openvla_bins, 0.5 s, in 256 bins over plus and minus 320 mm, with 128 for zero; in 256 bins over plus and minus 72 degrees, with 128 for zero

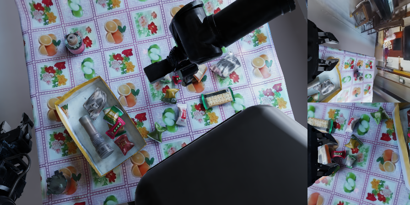R 94 -97 869, 0 20 98, -43 -88 18, 57. L -389 56 717, -29 -54 79, 92 -39 8, 51. Camera 890, 0 -20 -98

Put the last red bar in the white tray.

129 129 132 128 128 127 92 128 128 128 128 128 128 122
